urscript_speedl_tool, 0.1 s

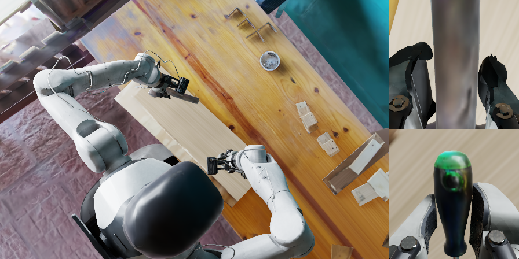R 141 1391 1, -40 91 -3, -6 1 100, 25. L -86 1397 305, 37 92 -15, -35 -1 -94, 33. Camera 1456, 2 99 10, 100 -2 0

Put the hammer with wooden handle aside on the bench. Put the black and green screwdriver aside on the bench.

speedl(in_tool([-0.105, 0.101, -0.042, -0.18, -0.05, 0.51]), a=5) # right
rq_move(255) # right
speedl(in_tool([0.065, -0.129, 0.032, -0.01, -0.02, 0.00]), a=5) # left
rq_move(255) # left
